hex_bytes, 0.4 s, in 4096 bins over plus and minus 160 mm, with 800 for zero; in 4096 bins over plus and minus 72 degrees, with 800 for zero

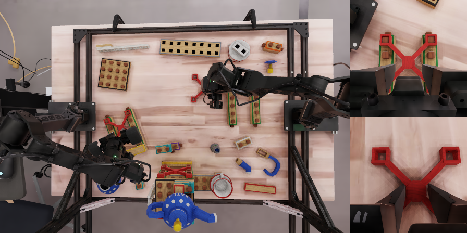R 87 836 120, -50 86 2, 6 1 100, 30. L -264 754 -60, -17 87 45, 93 0 36, 41. Camera 850, -5 100 0, 100 5 0

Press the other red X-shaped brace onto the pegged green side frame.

82D7F97AE7FA7F47FCD5E8008008008008008007A4
